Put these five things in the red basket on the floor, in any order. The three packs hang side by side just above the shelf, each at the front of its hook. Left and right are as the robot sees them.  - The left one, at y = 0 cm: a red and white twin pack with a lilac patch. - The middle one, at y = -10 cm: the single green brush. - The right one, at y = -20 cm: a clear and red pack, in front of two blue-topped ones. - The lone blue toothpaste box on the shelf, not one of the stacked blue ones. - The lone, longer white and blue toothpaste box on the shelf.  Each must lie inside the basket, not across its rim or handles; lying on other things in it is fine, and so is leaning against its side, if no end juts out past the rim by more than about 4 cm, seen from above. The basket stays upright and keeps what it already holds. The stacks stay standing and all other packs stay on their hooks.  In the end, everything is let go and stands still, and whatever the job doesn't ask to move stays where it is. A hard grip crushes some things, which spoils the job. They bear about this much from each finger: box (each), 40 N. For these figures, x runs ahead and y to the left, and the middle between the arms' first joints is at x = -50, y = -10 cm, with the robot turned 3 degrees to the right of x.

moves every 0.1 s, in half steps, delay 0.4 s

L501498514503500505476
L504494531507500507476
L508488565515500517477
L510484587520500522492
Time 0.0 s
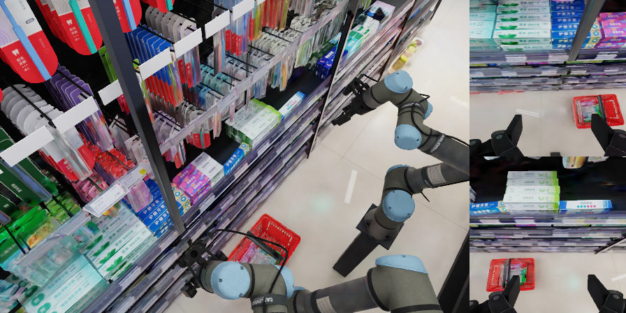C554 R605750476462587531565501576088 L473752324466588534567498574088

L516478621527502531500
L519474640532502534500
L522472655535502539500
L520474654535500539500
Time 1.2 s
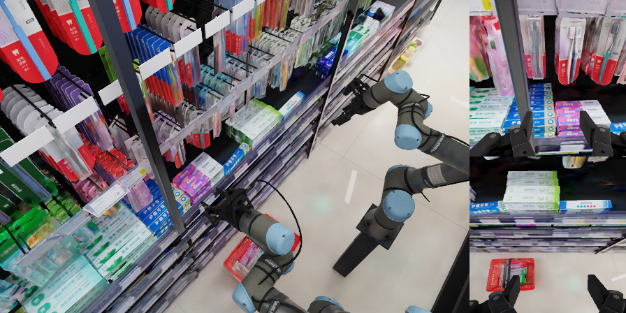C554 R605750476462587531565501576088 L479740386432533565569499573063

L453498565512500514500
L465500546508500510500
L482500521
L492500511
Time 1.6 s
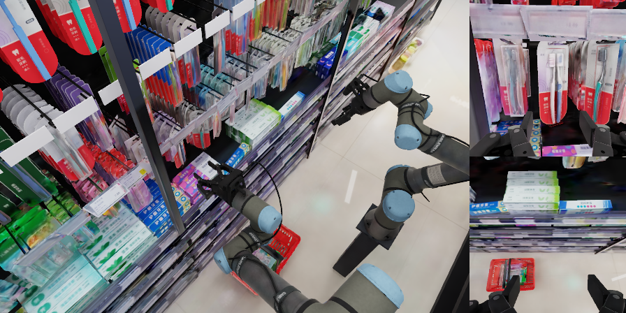C554 R605750476462587531565501576088 L470738410428507569569500572063

hold
hold
hold
hold
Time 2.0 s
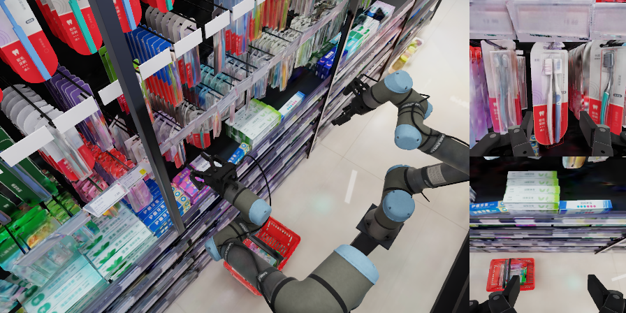C554 R605750476462587531565501576088 L464738418428500569569500572063

L495498505502494500500
L492498511502488502500
L484498521503476505500
L476500530503466507500
L468500539505456507500
L465500544505454507500
L458500541505462507500
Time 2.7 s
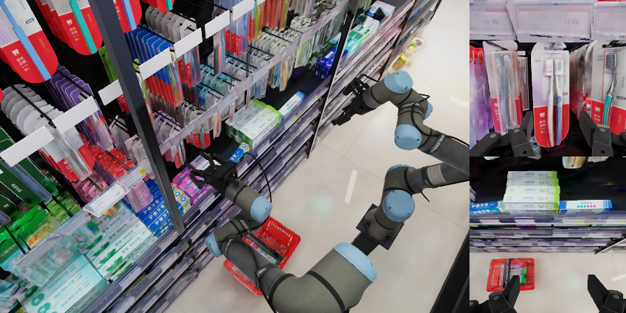C554 R605750476462587531565501576088 L463738419424499565565500576063

L453498536503472505500
L455498524502486502500
L462498519500494500500
L478500508500500500460
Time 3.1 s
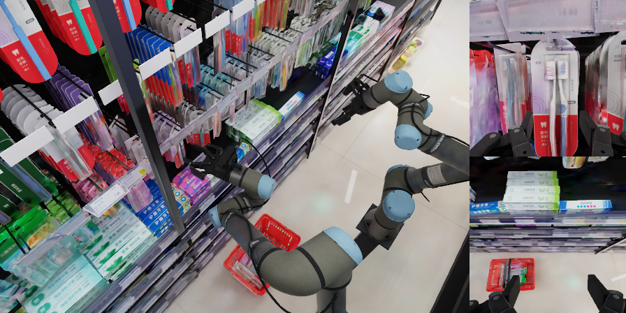C554 R605750476462587531565501576088 L458737426410493543543500590063

L489500504500500500460
L498502502500500500460
L498502500500500500460
L498502500500500500461
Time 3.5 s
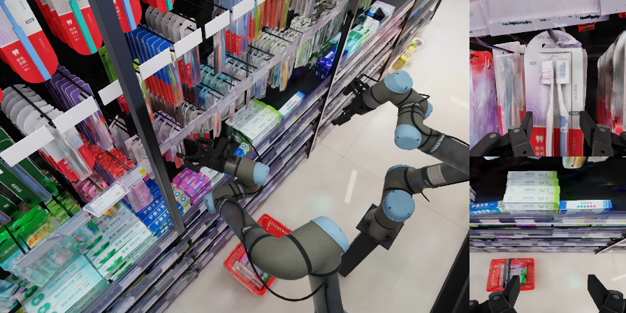C554 R605750476462587531565501576088 L450737431407491535535500594062

L500502500500500500461
L500502500500500500461
hold
L500498500
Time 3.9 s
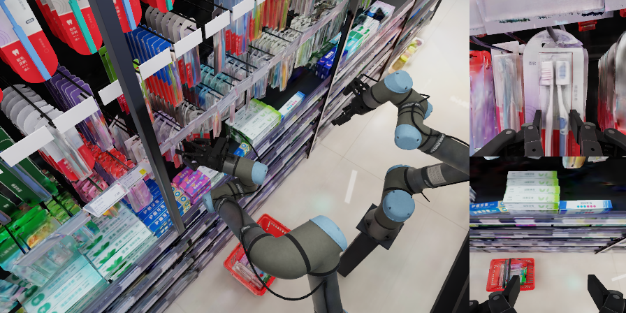C554 R605750476462587531565501576088 L449737431407491535535500594040

L500494500
L505494497500506500490
L510494492500514500490
L517494485500522500490
L519492483500528500490
L522488482500530500490
L522484482502530500490
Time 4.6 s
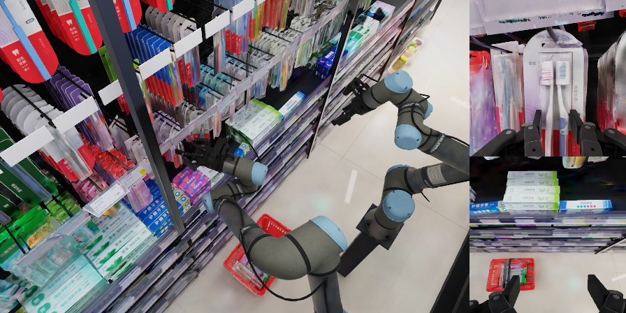C554 R605750476462587531565501576088 L450737431407492537537500593040

L522482482502526500490
L521482484502524500490
L521482484500520502490
L521482484500516502490
